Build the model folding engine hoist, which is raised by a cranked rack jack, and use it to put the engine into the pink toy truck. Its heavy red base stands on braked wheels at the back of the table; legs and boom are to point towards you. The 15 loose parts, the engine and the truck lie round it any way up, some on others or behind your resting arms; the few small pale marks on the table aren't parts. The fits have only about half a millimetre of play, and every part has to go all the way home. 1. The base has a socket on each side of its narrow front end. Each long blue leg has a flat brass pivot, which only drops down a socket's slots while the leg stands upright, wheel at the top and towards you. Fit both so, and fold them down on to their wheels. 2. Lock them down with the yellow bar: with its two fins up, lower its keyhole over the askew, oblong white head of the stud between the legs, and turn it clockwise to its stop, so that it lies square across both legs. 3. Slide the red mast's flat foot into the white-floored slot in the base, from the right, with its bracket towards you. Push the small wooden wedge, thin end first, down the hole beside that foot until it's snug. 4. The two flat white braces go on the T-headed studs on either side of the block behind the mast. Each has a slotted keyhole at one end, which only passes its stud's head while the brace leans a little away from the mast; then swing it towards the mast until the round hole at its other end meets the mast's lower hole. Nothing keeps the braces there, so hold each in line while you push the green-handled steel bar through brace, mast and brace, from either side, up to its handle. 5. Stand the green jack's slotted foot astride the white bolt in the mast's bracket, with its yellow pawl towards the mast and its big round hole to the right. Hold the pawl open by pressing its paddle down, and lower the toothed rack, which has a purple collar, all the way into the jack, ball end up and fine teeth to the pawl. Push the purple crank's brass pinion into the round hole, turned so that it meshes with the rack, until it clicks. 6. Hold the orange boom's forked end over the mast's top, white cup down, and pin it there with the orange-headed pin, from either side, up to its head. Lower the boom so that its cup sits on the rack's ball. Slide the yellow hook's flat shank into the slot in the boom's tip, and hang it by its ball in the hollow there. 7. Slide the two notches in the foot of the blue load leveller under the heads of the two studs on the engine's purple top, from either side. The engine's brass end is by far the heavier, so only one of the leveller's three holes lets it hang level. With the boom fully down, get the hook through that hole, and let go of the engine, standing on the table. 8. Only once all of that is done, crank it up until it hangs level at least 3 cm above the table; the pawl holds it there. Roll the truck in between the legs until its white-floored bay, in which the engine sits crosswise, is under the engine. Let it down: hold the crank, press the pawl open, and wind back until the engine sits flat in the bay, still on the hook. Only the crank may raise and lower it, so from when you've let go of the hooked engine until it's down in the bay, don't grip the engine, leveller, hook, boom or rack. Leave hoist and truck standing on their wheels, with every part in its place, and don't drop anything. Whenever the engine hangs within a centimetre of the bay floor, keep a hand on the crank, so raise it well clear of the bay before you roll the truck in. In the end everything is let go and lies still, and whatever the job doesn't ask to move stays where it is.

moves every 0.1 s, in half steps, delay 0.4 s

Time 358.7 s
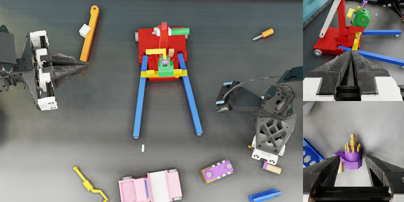C575 R558693273502590456540540583037 L464664313597516520520499402000

R500498500503500501462
R498498501501500502475
R498500501500502500475
R498500501500502500475
hold
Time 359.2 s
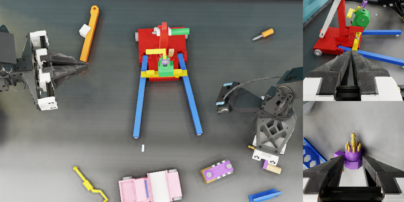C575 R558693273502590456539539583026 L464664313597516520520499402000

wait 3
R498478501 L514488493496500493528
R497456502 L529476486492500488528
R469436508507498503490 L550460470486500478520
R438426514515496505490 L564446463480500470500
R421432514520496509490 L561446455479500471500
R416440510521496510490 L554452455478500474500
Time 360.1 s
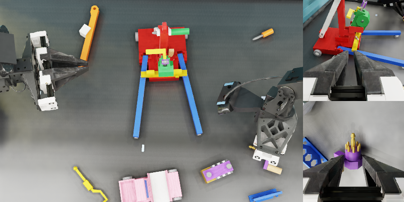C575 R558691272503590456540539583026 L465664312597515520520497402016

R417448509521496510490 L548454457479498475500
R437462506514496507490 L535466470485498481500
R437462503513498508490 L532468465484500482500
R431456500515498509490 L530464459481500482500
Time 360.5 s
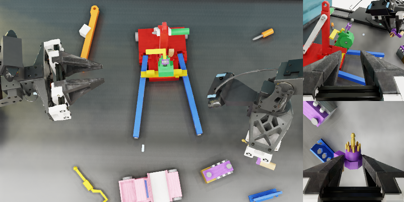C575 R550681274502593463541533585025 L474656305598503518518483403027

R420450498518500512490 L533462448480500480500
R437460496514498510490 L528468458485500484500
R438458493512500511490 L522470457483500485500
R431450490513502513490 L522470452477500484500
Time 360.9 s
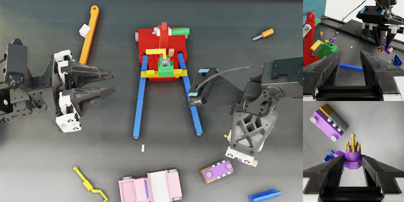C575 R540674275498596472540526588025 L479651299598494519517471406027

R423444488517502515490 L521468441475502480500
R440456489513500513490 L516476451481502486500
R438452486512502514490 L510478453481500489500
R434446483511504517490 L510476446477500486500
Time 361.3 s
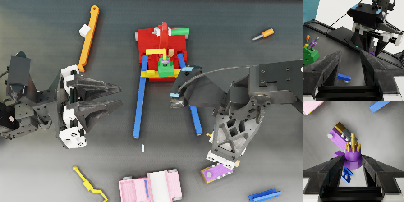C575 R530668274493598480541521589025 L483646291597488520514460409027

R425436480513506520490 L508474432473502484500
R443448482511502517490 L507478448480502487500
R446448480508502516490 L503480446479502490500
R440440477509506518490 L498482442476500489500
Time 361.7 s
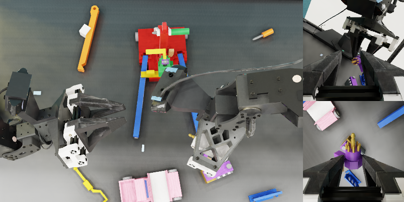C575 R520661272487598487543517589025 L485643282596483521509448415027

R432428473510506522490 L492482426472502490500
R449442476509504518490 L495484441480502491500
R452444474508504519490 L489488447478500493500
R453442476506506520490 L489490450477500494500
